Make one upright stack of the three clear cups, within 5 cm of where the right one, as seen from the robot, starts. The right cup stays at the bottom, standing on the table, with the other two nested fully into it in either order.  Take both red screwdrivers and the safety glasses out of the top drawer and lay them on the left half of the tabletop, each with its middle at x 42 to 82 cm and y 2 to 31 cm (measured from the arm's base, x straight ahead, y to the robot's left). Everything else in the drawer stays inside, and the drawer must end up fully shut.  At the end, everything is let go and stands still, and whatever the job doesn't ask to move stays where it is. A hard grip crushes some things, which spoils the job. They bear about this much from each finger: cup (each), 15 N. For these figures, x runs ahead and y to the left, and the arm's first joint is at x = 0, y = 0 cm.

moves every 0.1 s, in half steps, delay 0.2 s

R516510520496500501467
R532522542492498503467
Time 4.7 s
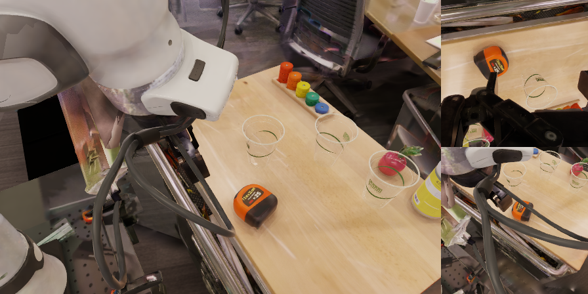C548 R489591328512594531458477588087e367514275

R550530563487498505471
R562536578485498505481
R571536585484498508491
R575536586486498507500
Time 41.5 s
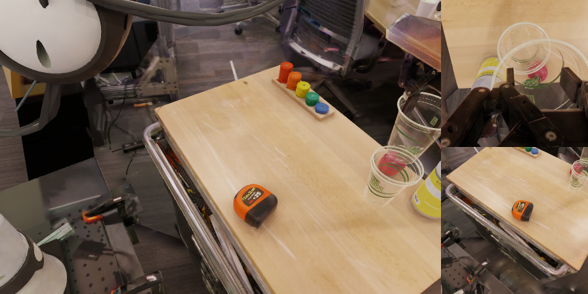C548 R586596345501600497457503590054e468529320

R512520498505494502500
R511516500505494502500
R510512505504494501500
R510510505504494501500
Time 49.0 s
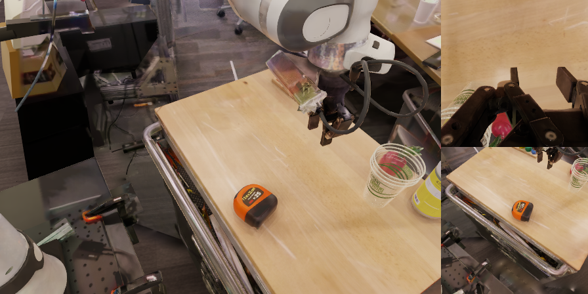C548 R550620362508599494472508596047e443509321

R426502507495512491460
R424502508495512491460
R417504513494514489460
R433500509495510491466
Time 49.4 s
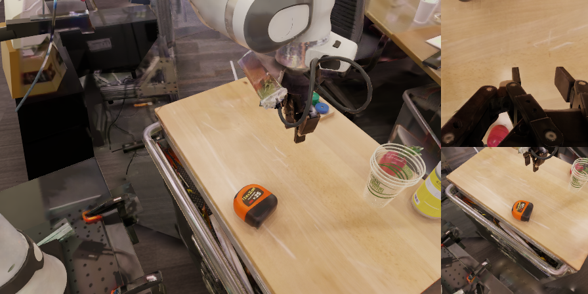C548 R538622366511599491478511597033e437506319

R430502512495510491476
R426502514495512491487
R419504516495514491500
R436502512497510491500
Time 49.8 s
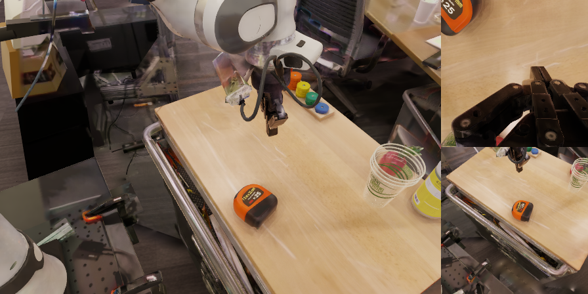C548 R527625369513598489483514598000e431504317

R435502513498510490500
R432504512498510490500
R422508513498510488500
R438504510498508490500
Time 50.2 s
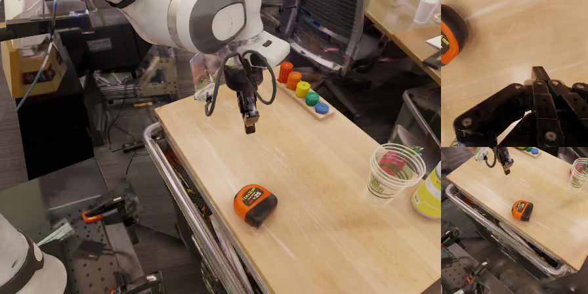C548 R516627373515598487488515598000e427502316

R436506510498508490500
R433506509500508489500
R426510512500508487500
R439506509500506489500
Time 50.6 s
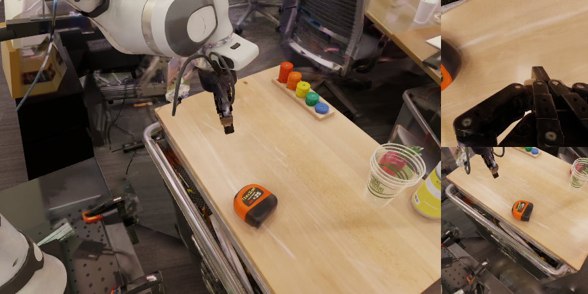C548 R504630376518597486493516599000e424501314

R437506508502504489500
R435508508504504488500
R426512507504506488500
R443508506502504489500
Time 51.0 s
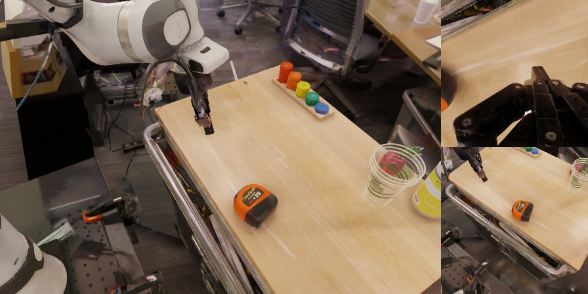C548 R493634379522597487495515599000e420500313

R440510505504504488500
R439510507506504487500
R428516507506502487500
R443510506504502488500
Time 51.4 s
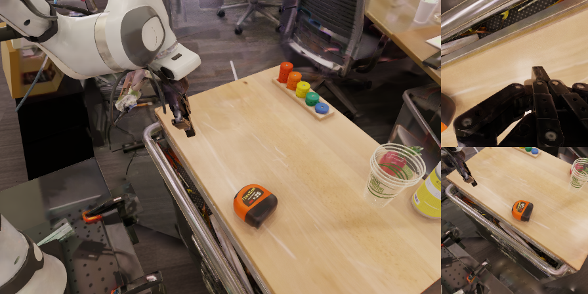C548 R482638380526596488497513599000e417500311

R441512506506502487500
R439512507508502487500
R431516508507500485500
R446512504506500487500
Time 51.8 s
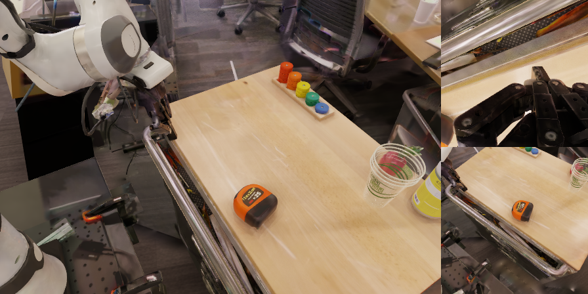C548 R470642382530595491498510599000e415499311

R445512507506500487500
R443514512508502487500
R435520515509502484500
R448516514508500487500
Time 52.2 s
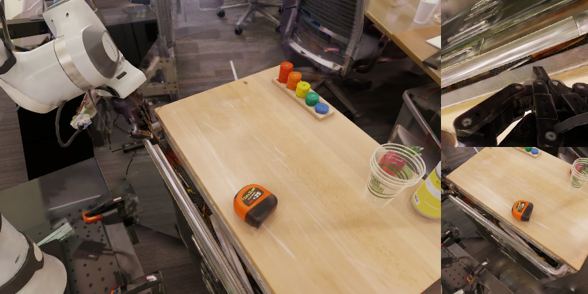C548 R459646382534594494498507600000e413499312

R452528521506502487500
R456540531506502487500
R450552539505504485500
R466544536504504488500
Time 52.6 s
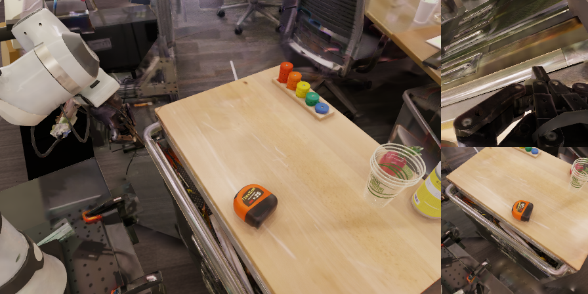C548 R449650383540592498498503600000e412500314

R480554550502506487500
R494562560500506483500
R497572569500506481500
R502584576498508482500
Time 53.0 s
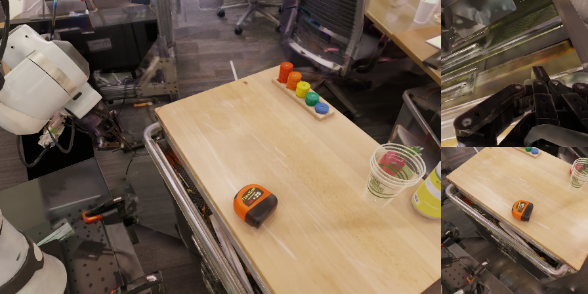C548 R441657385543590499499501600000e416502324

R506590581498508482500
R513594584498508484500
R522592590498508484500
R531590591498508484500
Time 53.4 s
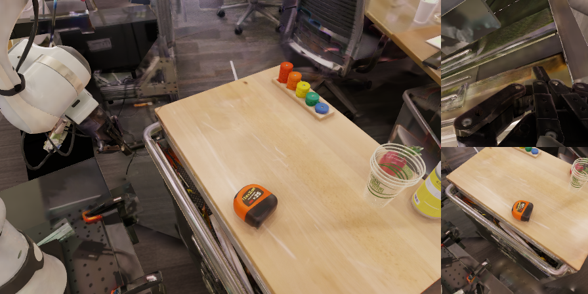C548 R439667392549587497502502600000e421509338

R537578585498508484500
R547558579499506485500
R555538571502504487500
R560520566502502487500e502540542
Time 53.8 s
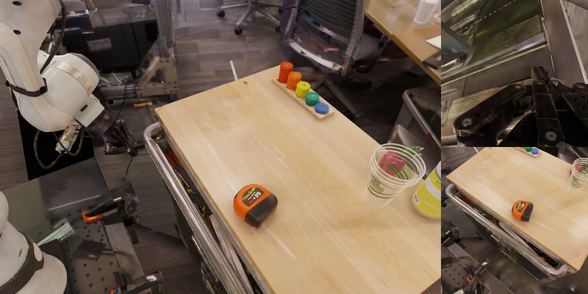C548 R440678401552585493506504600000e425519351

R559510557502500487500e498530530
R552504549500498489500
R543502542500498489500
R543502536499498492500
